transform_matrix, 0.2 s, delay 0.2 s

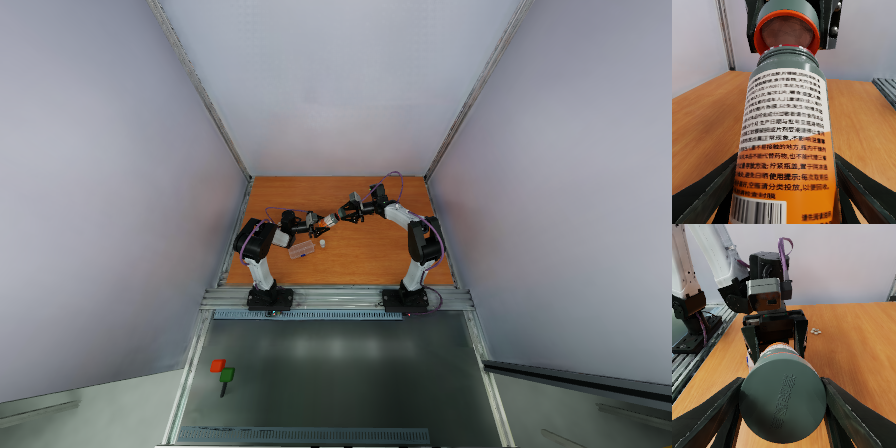R 339 -23 204, -10 97 -21, 99 9 -8, 50. L 321 57 138, 21 -97 -10, -98 -21 2, 53. Camera -162 6 967, 50 0 -86, 0 -100 0
right matrix: 0.060 0.993 -0.102 0.339 0.221 0.086 0.972 -0.023 0.973 -0.081 -0.214 0.204; gripper: 0.050
left matrix: 0.040 -0.977 0.212 0.321 -0.091 -0.215 -0.972 0.057 0.995 0.020 -0.098 0.138; gripper: 0.053

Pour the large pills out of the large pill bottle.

right matrix: 0.068 0.991 -0.112 0.336 0.221 0.095 0.971 -0.021 0.973 -0.090 -0.213 0.199; gripper: 0.008
left matrix: 0.040 -0.978 0.206 0.320 -0.090 -0.209 -0.974 0.056 0.995 0.020 -0.097 0.138; gripper: 0.012
